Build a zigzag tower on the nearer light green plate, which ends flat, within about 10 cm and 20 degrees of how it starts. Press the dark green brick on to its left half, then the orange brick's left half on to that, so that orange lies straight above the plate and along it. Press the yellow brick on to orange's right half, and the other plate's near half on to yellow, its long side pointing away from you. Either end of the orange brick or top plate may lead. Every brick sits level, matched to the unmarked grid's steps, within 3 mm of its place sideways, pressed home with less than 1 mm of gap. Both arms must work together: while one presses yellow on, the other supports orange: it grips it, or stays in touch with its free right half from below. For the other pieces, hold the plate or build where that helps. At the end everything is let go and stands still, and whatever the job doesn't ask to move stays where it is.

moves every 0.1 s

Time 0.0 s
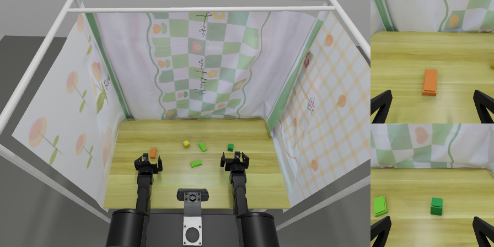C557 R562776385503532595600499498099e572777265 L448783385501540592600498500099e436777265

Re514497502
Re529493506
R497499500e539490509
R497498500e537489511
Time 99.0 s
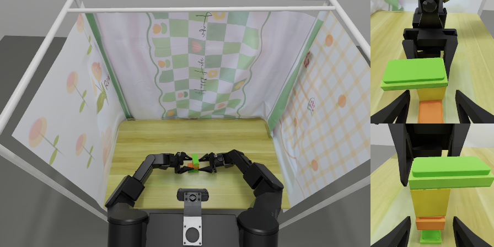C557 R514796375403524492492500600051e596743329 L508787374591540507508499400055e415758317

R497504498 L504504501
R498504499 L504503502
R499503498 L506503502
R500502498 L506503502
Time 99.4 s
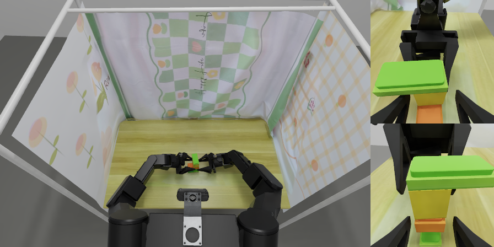C557 R513796375403524492492500600051e596744329 L510788374591540507508499400055e416759317

R500502498 L504503503
R500502499500500500495 L501501502501500500495
R501501499500500500495 L499501503501499500495
R501502498500499500493 L498500503501499501493
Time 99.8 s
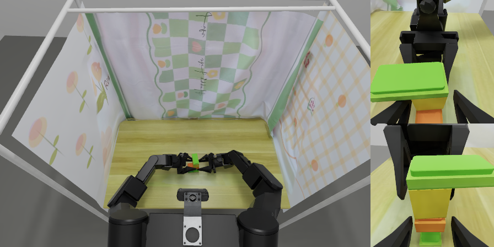C557 R513796375403524492492500600046e596744329 L511789374592540507508500400049e417759317

R501502498500499500493 L498500502500500501493
R501501500500500499493 L499499502500500500493
R500499501500500500493 L499499503501499500493
R500497501500500501493 L499500502500500500493
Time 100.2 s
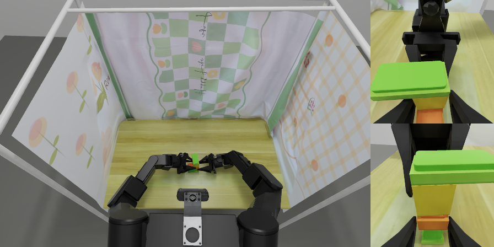C557 R513797375403525492492500600035e596744329 L511789374591540508508500400038e417759317

R500498501500500500493 L499499501500500501493
R500499502501500500493 L499499501500500500493
R500498502501500501493 L500498500501500499493
R500499501500500500495 L499499501501500500493
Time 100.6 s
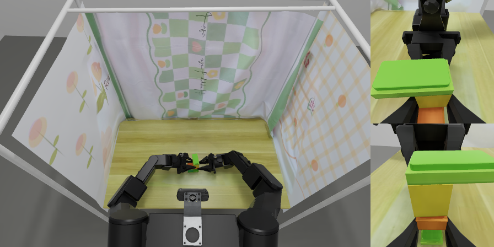C557 R513797375403524492492500600030e596744329 L511789374591540508509500400032e417759317

R500501500500500499493 L499500500500500501495
R500500500500500500507 L499500501500500501495
L499498500500500500507
L499499501
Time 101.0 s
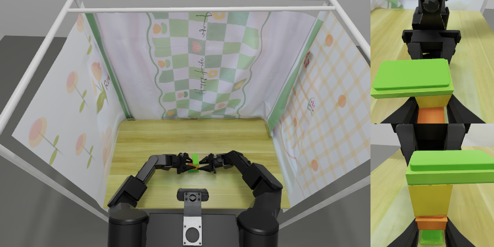C557 R513797375403524492492500600029e596744329 L511790374591541508509500400032e417759317

hold
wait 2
R500500500500500500490 L499497501500500499490
L498495502
L498496503
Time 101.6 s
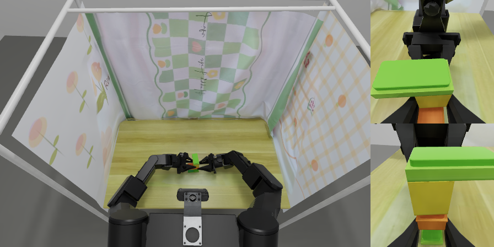C557 R513797375403524492492500600029e596744329 L511789375591540507509499400031e417759317

L498498502
hold
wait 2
L499501500500501501490
L499502500500503501490
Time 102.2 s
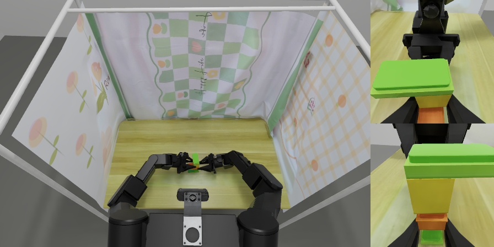C557 R513797375403524492492500600028e596744329 L511788374592539506507500400031e417759318

L499501502501503500490
L498504502500503501490
L498507499
L499506499
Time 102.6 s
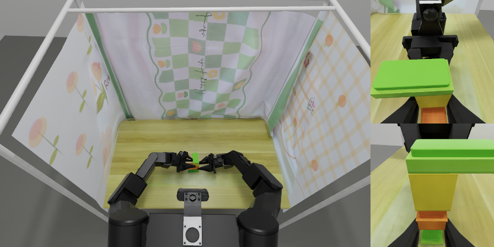C557 R513797375403524492492500600028e596744329 L511787375592539504504500400031e417757320

L499505499
L500504499
L500504500
L500503499
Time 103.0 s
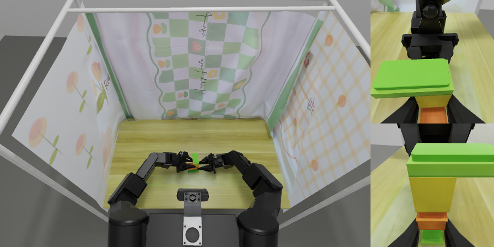C557 R513797375403524492492500600028e596744329 L511788375592540503504500400031e417757320

hold
hold
hold
L502500499
L503500499
L502500499
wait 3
L502500499
L503501499
L503500499
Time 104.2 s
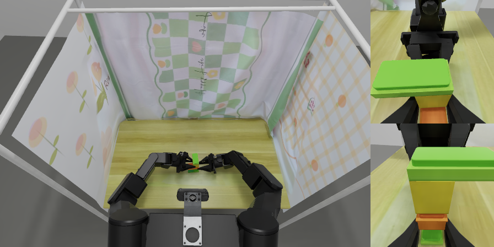C557 R513797375403524492492500600028e596744329 L511789375591541503504500400031e417757320

L502499499
L503498499
L503499500
L502499500
L503499499
L503499499
L502499500
L502499500
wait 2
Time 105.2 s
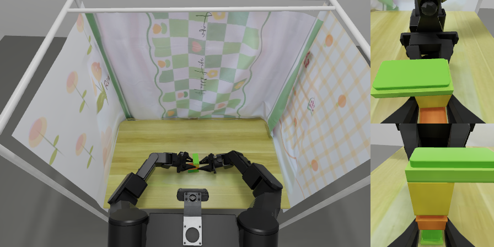C557 R513797375403524492492500600029e596744329 L511789375591540503503500400031e417757320

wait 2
L500501500
L500503499
L500504499
L498506499
R500499501 L497508498
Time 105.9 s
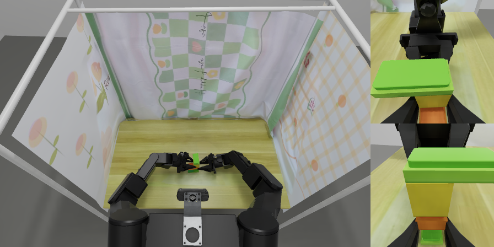C557 R513797375403524492492500600029e596744329 L512789375592539503503501400031e418757320

L497510498
R499498501 L496512497
R498496502 L496513497
R497494502 L495515496
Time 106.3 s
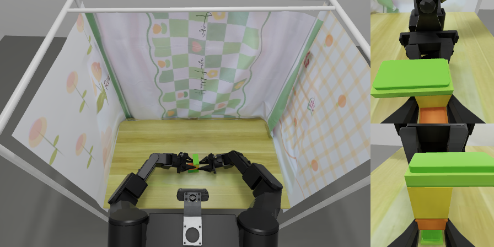C557 R513797375403525492492501600029e596744329 L511790375592538503503502400031e418757320

R497493503 L495517495
R497494503 L495516495
R498494503 L495514495498499502490
R498494503 L496514495498499502490
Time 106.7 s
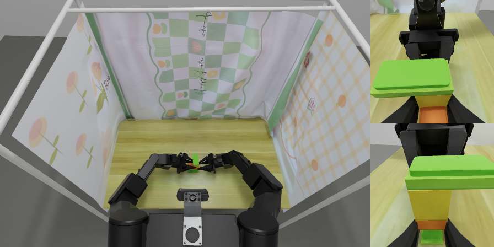C557 R513797375404525492492501600029e596744329 L511791375593537504503502400031e418758320

R498494503 L495514495498500503490
R498496502 L496511496498500503490
R499498501 L497508496498500503490
R499499501 L498506497498499503490
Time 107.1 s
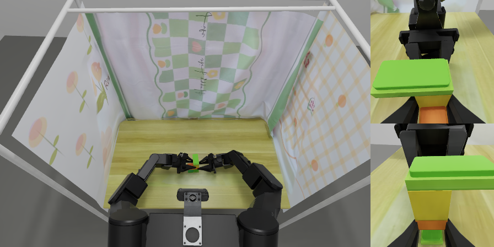C557 R513797375404525492492501600029e596744329 L511791375592538504504502400031e418758320

R500500500 L498503498
R500501499 L499500498
R500502499 L499499499
R500502499
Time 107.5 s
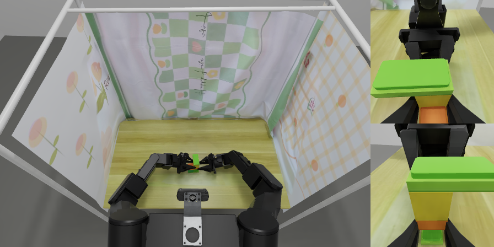C557 R513797375404525492491500600029e595744329 L511791375591540504504501400031e418758320

hold
hold
hold
R500501499500500500520 L499499500500500499518
R500500500500500500520 L499500499499500499518
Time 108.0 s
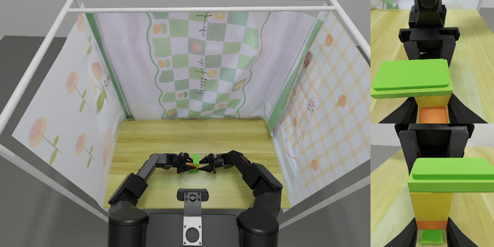C557 R513797375403524492492500600039e595744329 L511791374591541504504500400040e418758320

R500501499500500500515 L499500500500500500514
L499498502
L499498502
L499498502
L499498502
R508498501 L492495501
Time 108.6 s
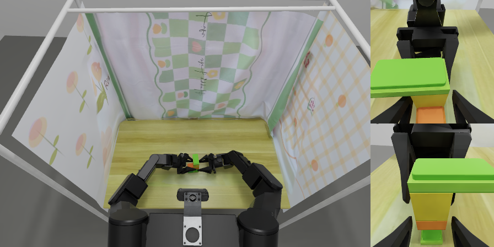C557 R513797375403524492492500600047e596744329 L512791374591540503504500400047e417758319

R516496502 L484492500
R522494503 L479489500
R527493505 L475489502
R524491505 L478489502
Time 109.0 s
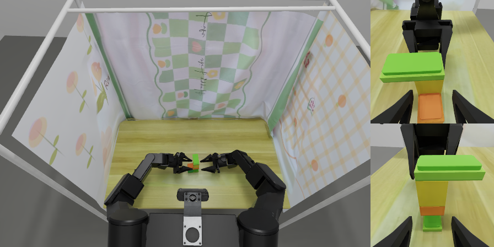C557 R519795375403523492492501600047e599742328 L506788373592540503503499400047e413756319

R517491503 L484489501
R512494501 L488492501
R515492502501500499505 L486490500500500500505
R519488502501500499505 L482486500500500500505
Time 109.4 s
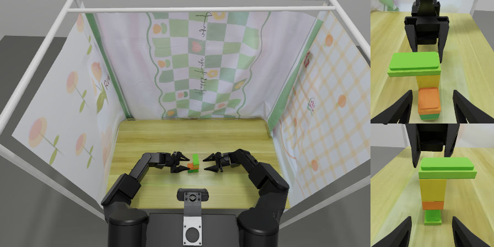C557 R523793375403524492492501600049e601740328 L502785373592539502503498400050e410755318

R516490504 L485490502
R509493504 L490494503
R503496502 L497496502
R502496501 L498496502
R502496501 L498496502
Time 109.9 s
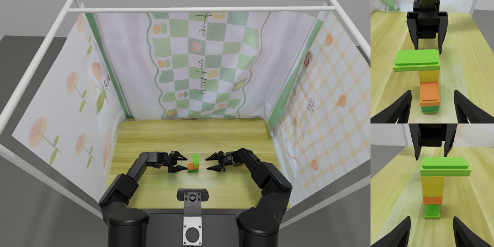C557 R526792376403525492492500600051e604739327 L500784373592540502503498400051e408754317

R502496501 L497496502
R503497501 L497497502
R503498502 L497498502
R502499501 L498499501
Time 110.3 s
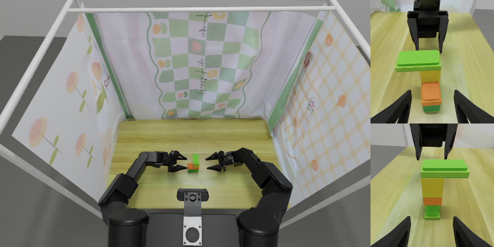C557 R526791376403524492492500600051e604738327 L499783373592540502503499400051e408753317

hold
hold
hold
hold
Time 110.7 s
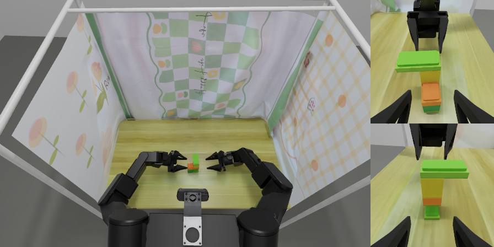C557 R526791376403524492492500600051e604738327 L499783373592540502503499400051e408753317

hold
hold
hold
hold
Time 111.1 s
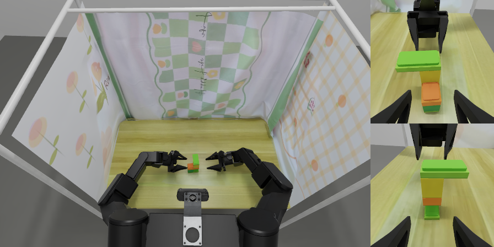C557 R526791376403524492492500600051e604738327 L499783373592540502503499400051e408753317

hold
hold
hold
hold
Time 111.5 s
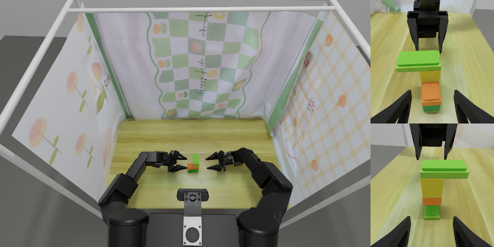C557 R526791376403524492492500600051e604738327 L499783373592540503503499400051e408753317

done
